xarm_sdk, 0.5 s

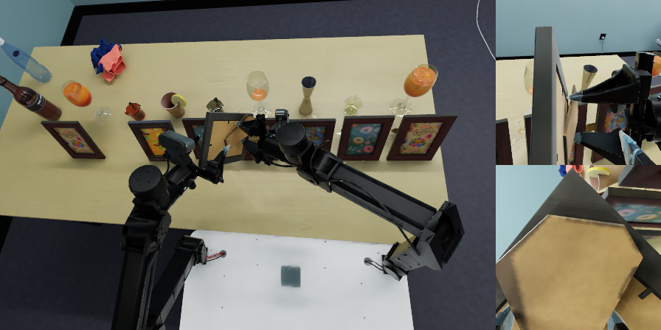R 311 133 273, 48 84 -25, -38 -6 -92, 57. L 249 196 337, 84 -48 -26, -44 -87 20, 86. Camera -14 11 943, 33 14 -93, 5 -99 -13
right.set_servo_cartesian([311.2, 133.1, 272.7, -105.4, 16.7, -34.1])
right.set_gripper_position(547)
left.set_servo_cartesian([248.7, 196.1, 337.1, 141.5, -70.8, 10.1])
left.set_gripper_position(836)

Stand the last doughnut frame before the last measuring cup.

right.set_servo_cartesian([311.0, 133.1, 273.0, -105.3, 16.7, -34.0])
right.set_gripper_position(149)
left.set_servo_cartesian([252.3, 194.6, 336.0, 140.5, -70.6, 11.1])
left.set_gripper_position(834)
